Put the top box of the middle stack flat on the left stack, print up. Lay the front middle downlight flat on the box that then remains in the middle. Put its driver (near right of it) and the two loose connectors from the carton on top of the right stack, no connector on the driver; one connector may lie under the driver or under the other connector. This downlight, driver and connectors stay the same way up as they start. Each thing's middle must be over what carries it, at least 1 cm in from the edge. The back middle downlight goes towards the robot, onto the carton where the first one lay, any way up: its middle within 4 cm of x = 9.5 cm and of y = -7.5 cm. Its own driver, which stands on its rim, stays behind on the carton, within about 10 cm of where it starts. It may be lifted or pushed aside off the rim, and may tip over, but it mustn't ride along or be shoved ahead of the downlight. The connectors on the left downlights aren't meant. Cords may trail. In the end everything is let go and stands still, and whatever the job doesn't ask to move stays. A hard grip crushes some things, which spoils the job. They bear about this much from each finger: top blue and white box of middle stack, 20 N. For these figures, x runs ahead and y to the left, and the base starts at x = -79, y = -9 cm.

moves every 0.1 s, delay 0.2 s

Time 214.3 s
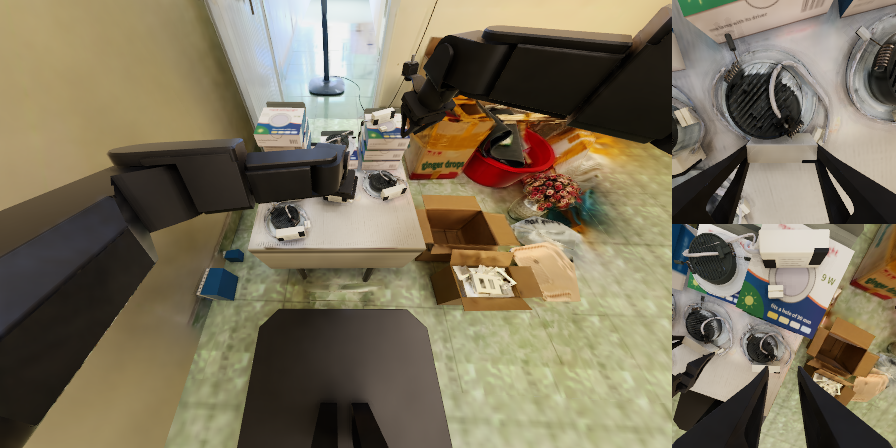C560 R544578363490596524592500539033e603517298 L496613339505597525598500481071e428550305

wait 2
L496493496
L493485492
L491486490
L490492491
L492499492
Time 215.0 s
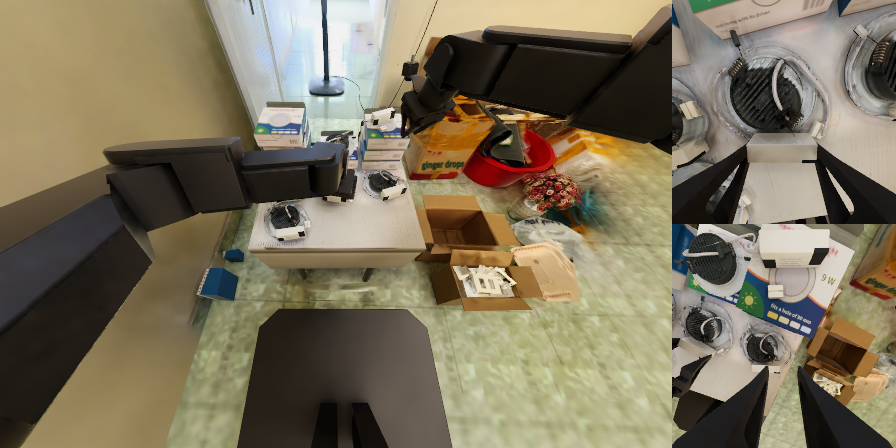C560 R544578363490596524592500539033e603517298 L495609338506597525598499481071e426549305

L495504493
L496507494
L495509494
L494511494
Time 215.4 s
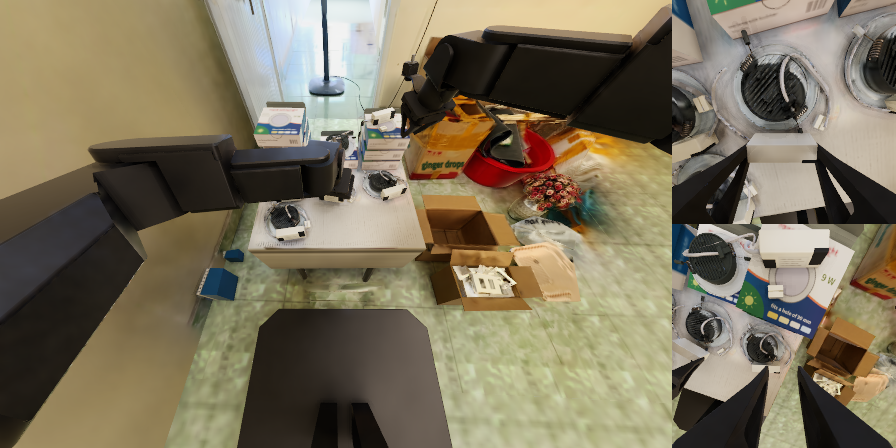C560 R544578363490596524592500539033e603517298 L493609336506597526598499481071e424549305

L494511494
L495508495
L496506496
L497503497
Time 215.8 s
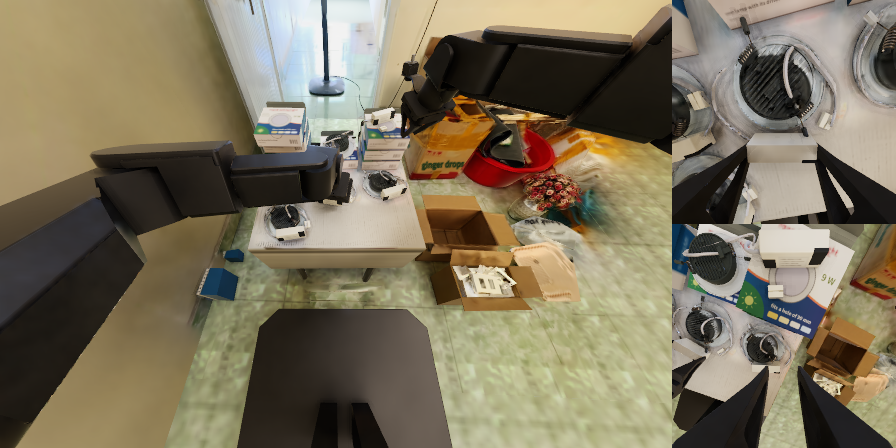C560 R544578363490596524592500539033e603517298 L492612335505597525598499482071e423550304

L497503497
L497503497
L497503497
L498503497
L499501498
hold
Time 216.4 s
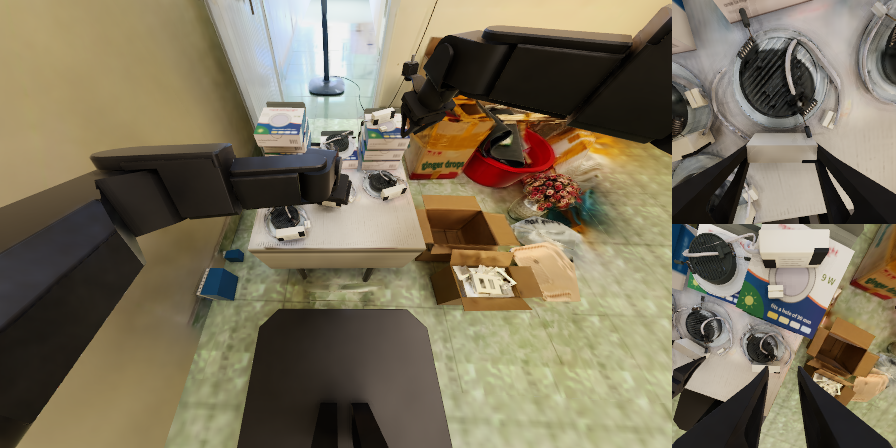C560 R544578363490596524592500539033e603517298 L492612334505597525598500481071e423551304

hold
hold
R500500500501500500540 L500500500500500500524
R500500500501501500540 L500500500500500500524
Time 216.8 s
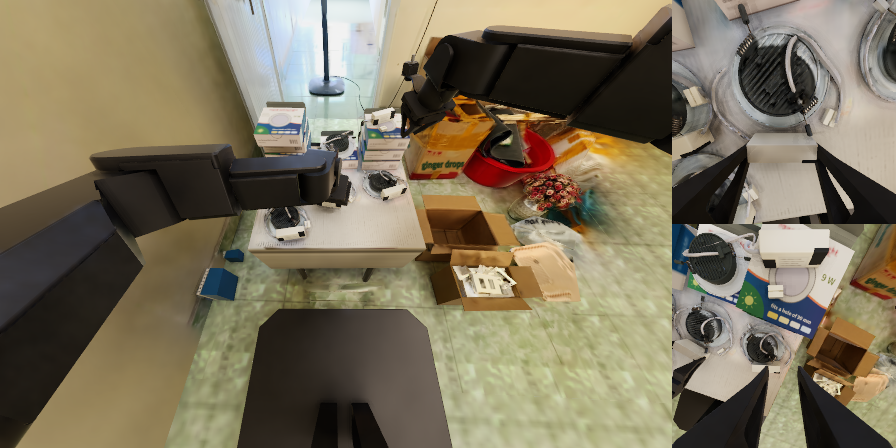C560 R544578363490596524592500539033e603517298 L492612334505597525598500481071e423551303

R500500499500500500540 L500500500500500500516
R499500499500499500534
R500500500500500500522
R500500500500500500509
